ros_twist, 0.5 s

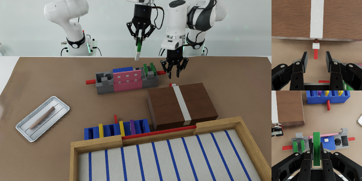R 353 8 293, 42 -12 -90, 4 -99 15, 17. L 412 188 131, 34 7 -94, 19 -98 0, 40. Camera 1060 -13 860, -60 1 -80, 1 100 0

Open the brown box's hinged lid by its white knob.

right_twist: {linear: {x: -0.012, y: 0.002, z: -0.151}, angular: {x: 0.15, y: 0.09, z: 0.16}}
right_gripper: {position: 0.000}
left_twist: {linear: {x: 0.000, y: 0.002, z: -0.002}, angular: {x: 0.00, y: -0.01, z: 0.00}}
left_gripper: {position: 0.040}
